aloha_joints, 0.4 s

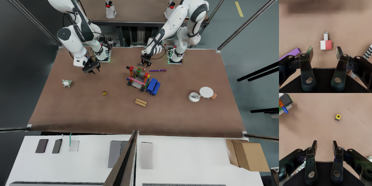R joints 37 -18 -17 -125 -5 111 -13, 452 -370 362, 3 2 -100, 60 -80 0, 40. L joints -43 13 -24 -146 81 161 -116, 176 87 51, 36 -18 -91, -46 -89 -1, 50. Camera 877 25 1053, -31 0 -95, -2 100 0
[-0.744, 0.221, -0.413, -2.551, 1.410, 2.808, -2.033, 0.59, 0.650, -0.311, -0.298, -2.185, -0.082, 1.938, -0.235, 0.47]

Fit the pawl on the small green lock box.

[-0.765, 0.236, -0.399, -2.539, 1.422, 2.794, -2.073, 0.59, 0.650, -0.311, -0.297, -2.185, -0.082, 1.938, -0.235, 0.47]
